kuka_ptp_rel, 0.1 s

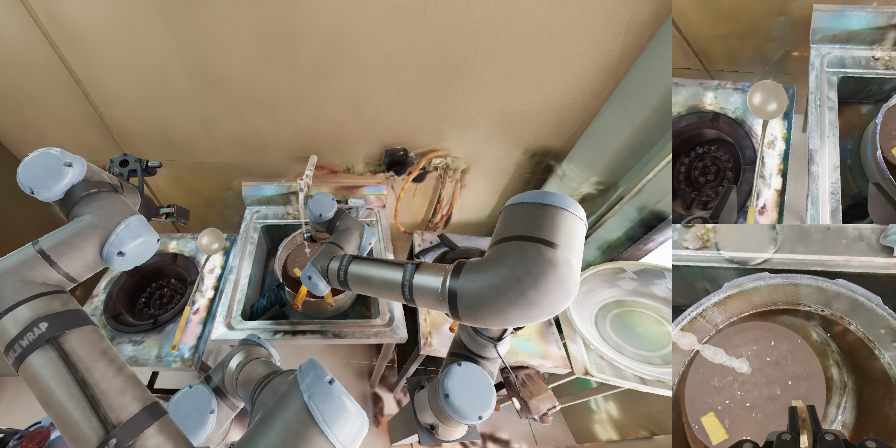R joints -38 -98 -115 -44 75 50, 497 -3 150, 35 0 -94, 0 -100 0, 9. L joints -44 -54 -110 -85 71 42, 376 375 428, 48 2 -88, 1 -100 -2, 88. Camera -112 -6 951, 65 -4 -76, -7 -100 -1

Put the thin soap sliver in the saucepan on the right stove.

R: PTP_REL {A1 -3.82, A2 0.97, A3 -2.07, A4 1.64, A5 -0.20, A6 -0.48}
R: GRIP(0.0)
L: GRIP(87.6)
